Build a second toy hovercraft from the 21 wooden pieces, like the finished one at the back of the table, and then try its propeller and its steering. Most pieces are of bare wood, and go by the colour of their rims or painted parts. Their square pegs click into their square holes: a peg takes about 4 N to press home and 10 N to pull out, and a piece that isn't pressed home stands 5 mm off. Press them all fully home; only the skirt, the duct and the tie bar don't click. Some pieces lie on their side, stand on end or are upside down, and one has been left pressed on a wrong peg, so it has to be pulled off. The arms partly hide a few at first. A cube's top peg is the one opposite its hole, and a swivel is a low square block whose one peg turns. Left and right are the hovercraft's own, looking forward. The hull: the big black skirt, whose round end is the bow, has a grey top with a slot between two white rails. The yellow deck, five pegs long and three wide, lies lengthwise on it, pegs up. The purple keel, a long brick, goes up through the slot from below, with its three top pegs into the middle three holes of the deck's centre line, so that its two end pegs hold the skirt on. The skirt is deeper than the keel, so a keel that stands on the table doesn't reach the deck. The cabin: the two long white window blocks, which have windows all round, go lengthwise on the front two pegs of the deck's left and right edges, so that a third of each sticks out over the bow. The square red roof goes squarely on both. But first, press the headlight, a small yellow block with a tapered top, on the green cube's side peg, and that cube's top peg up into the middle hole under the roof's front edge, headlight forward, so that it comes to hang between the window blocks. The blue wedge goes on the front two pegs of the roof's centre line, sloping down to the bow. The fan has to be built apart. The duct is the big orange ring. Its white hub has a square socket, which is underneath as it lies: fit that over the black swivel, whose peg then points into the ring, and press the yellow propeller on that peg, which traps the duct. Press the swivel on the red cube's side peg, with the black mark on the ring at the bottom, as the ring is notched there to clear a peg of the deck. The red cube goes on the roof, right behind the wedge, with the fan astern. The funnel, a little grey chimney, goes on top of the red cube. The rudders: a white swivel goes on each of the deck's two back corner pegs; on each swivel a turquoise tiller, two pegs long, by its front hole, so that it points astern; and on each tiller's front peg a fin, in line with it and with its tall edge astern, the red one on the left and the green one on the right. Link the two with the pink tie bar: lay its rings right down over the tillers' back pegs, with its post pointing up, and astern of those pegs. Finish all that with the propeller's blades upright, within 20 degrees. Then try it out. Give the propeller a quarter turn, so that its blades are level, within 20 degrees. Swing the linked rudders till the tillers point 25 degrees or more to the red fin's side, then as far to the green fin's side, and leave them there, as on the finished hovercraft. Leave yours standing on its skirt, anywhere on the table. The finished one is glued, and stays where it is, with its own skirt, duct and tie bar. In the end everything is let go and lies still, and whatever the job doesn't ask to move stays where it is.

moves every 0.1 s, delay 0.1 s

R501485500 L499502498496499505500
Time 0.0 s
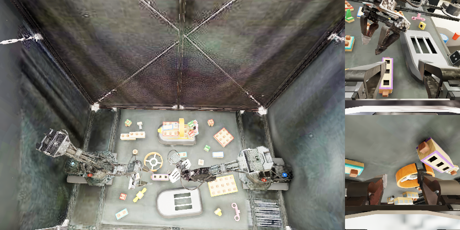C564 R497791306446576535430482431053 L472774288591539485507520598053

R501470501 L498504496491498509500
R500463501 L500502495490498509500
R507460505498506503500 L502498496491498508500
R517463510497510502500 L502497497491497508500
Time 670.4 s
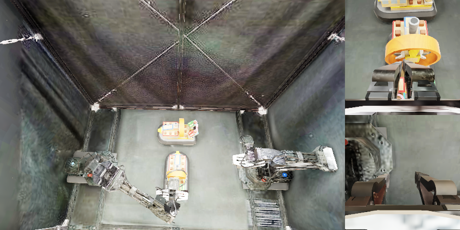C564 R591758301497600499400497504045 L499767285504567574400500506000

R499502500
hold
hold
hold
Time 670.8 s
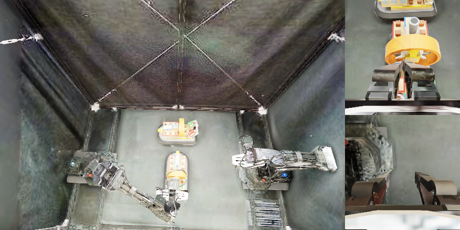C564 R591759300499600499400499503045 L499767285504567574400500506000

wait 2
L500503502
L500505504
L501505505
L501505505
L500505506
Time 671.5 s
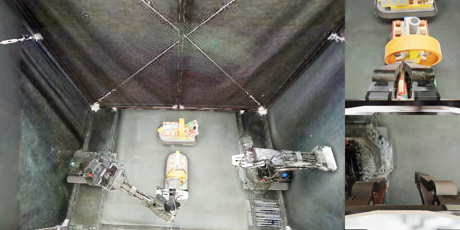C564 R591759300499600499400499503045 L500768286504567574400499506000

L501505506
L501506505
L501506505
L500506506
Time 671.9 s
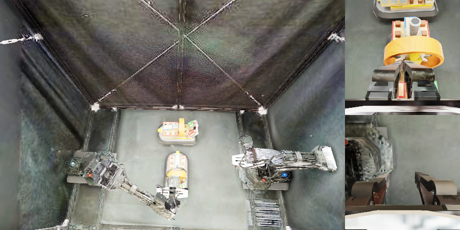C564 R591759300499600499400499503045 L500770288504567574400499506000

L500503504
L500501502
hold
hold
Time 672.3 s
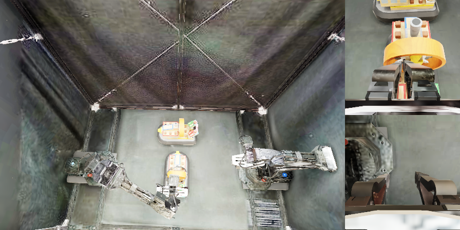C564 R591759300499600499400499503045 L500771289504567574400499506000

hold
L504499500
L507496500
L511495499
L513497499
L514502498
L515504499
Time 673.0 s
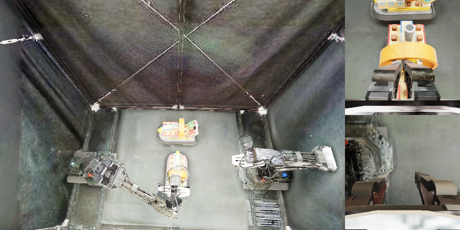C564 R591759300499600499400499503045 L503768289505568574400501506000

L514505499
L514507499
L514509499
L514511499
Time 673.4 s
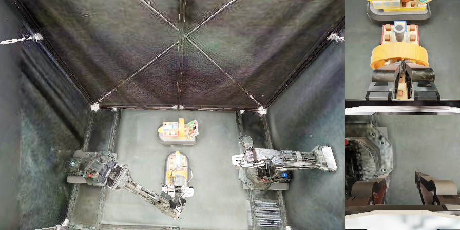C564 R591759300499600499400499503045 L507768289505567574400501506000

L513511500
L510511499
L508511499
L507512500
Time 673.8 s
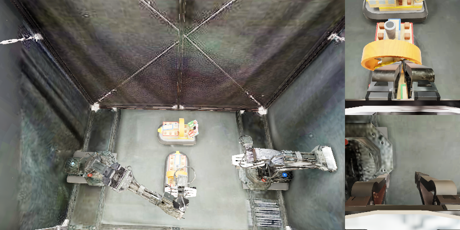C564 R591759300499600499400499503045 L510770289505567574400501506000

L507512500
L507513500
L506511500
L505508500
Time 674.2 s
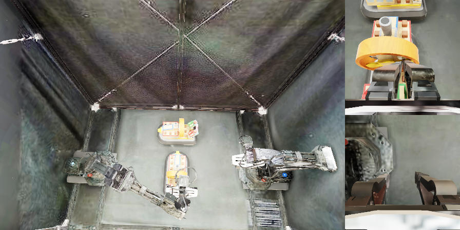C564 R591759300499600499400499503045 L512772288505567574400501505000

L503506500
L503506500
L503506500
L503506500
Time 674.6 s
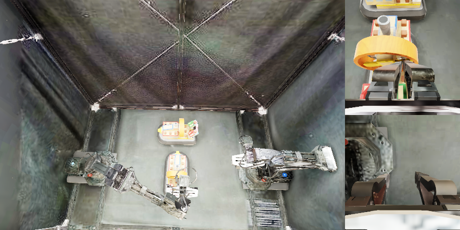C564 R591759300499600499400499503045 L512772288505567574400501506000

L502504500
L501502500
hold
hold
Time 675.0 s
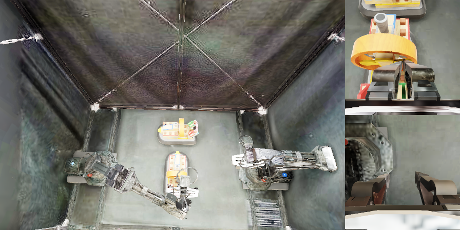C564 R591759300499600499400499503045 L513773288504567574400500506000

hold
L499489487
L497478474499500500500
L496483476492500502500
L495494481484501504500
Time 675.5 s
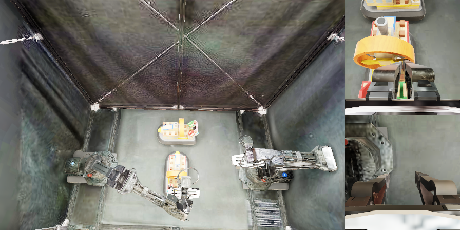C564 R591759300499600499400499503045 L513768285503569572400499505000

L496502489480500505500
L498499496478499504500
L499492498477498502500
L499490496477499501500
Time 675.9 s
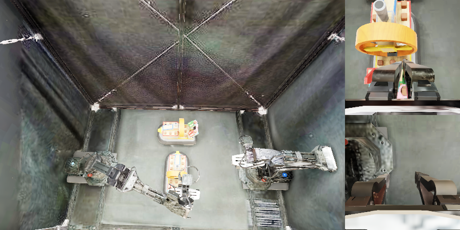C564 R591759300499600499400499503045 L512772282497584554400494505000

L498489494477499500500
L497488491477499500500
L498486489477499499500
L497485489477499499500
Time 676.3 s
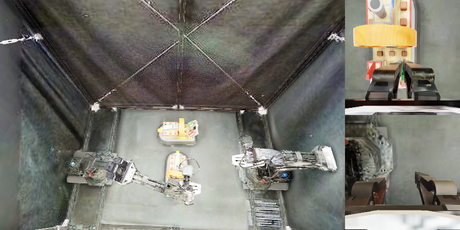C564 R591759300499600499400499503045 L512770281496595531400494505000

L498482489477499498500
L499480489477498497500
L498487490483499497500
L497496493490499498500
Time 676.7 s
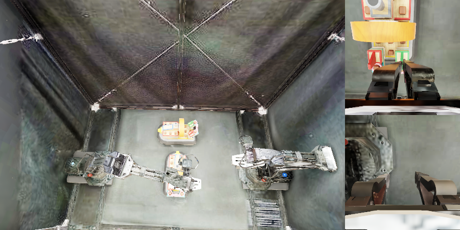C564 R591759300499600499400499503045 L513766278499600507400498503000

L497501493494500499500
L497502493495500499500
L497502494495500499500
L497499496496500499500
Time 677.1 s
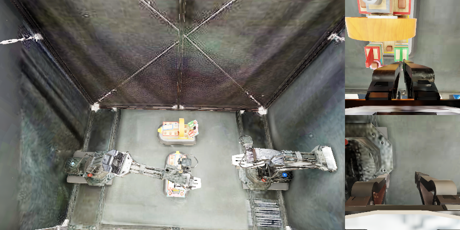C564 R591759300499600499400499503045 L513769277499600502400499503000

L497496497497500499500
L497494497
L497493497
L497493497
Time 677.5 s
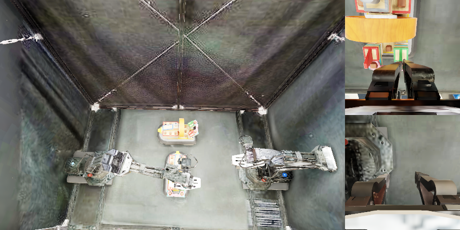C564 R591759300499600499400499503045 L513770277499600501400499503000

L496493497
L498494497
L499497498
L499500498
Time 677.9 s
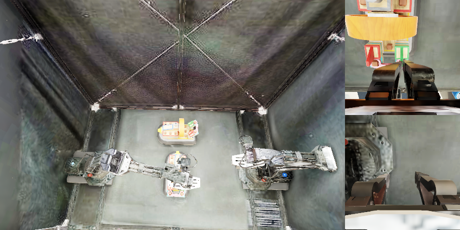C564 R591759300499600499400499503045 L513768277500600499400500503000

hold
hold
L500499500500500500522
L500499499500500500522
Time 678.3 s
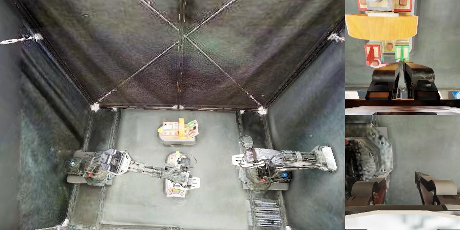C564 R591759300499600499400499503045 L513768277500600499400500503005

L500500500500500500516
hold
hold
hold
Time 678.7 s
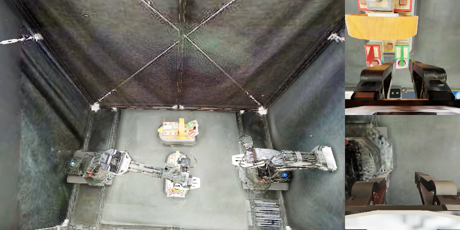C564 R591759300499600499400499503045 L513768277500600499400500503021

hold
L499503499
L499504499
L500507499
L500509500
L500508500
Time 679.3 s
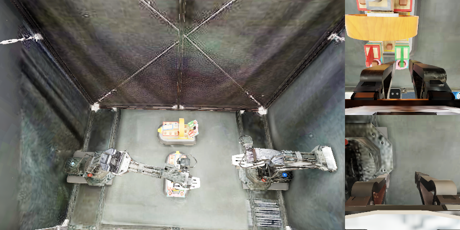C564 R591759300499600499400499503045 L513770277500600499400500503021

L500508500
L499509500
L500509499
L499509499
